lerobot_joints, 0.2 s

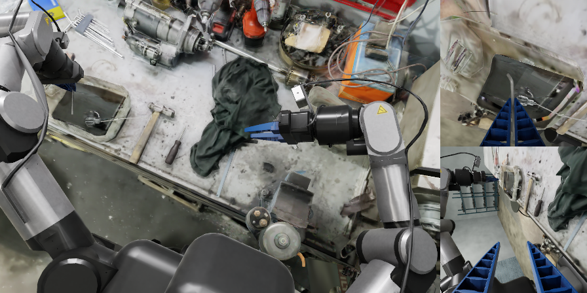R joints -79 -42 54 -56 39 -81 96, 405 38 229, -31 87 -39, 13 -37 -92, 41. L joints 75 139 37 -48 -34 -70 -88, 357 579 118, -1 4 -100, 49 -87 -4, 4. Camera 141 10 996, 25 11 -96, 40 -92 0
{"right_j1.pos": -79.0, "right_j2.pos": -41.9, "right_j3.pos": 54.3, "right_j4.pos": -56.0, "right_j5.pos": 39.3, "right_j6.pos": -81.1, "right_j7.pos": 96.0, "right_grip.pos": 40, "left_j1.pos": 74.9, "left_j2.pos": 139.2, "left_j3.pos": 37.3, "left_j4.pos": -47.7, "left_j5.pos": -34.3, "left_j6.pos": -70.1, "left_j7.pos": -87.9, "left_grip.pos": 4}

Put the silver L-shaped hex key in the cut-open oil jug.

{"right_j1.pos": -79.0, "right_j2.pos": -41.9, "right_j3.pos": 54.3, "right_j4.pos": -56.0, "right_j5.pos": 39.3, "right_j6.pos": -81.1, "right_j7.pos": 96.0, "right_grip.pos": 41, "left_j1.pos": 75.9, "left_j2.pos": 139.5, "left_j3.pos": 37.6, "left_j4.pos": -45.7, "left_j5.pos": -34.8, "left_j6.pos": -71.4, "left_j7.pos": -87.5, "left_grip.pos": 0}
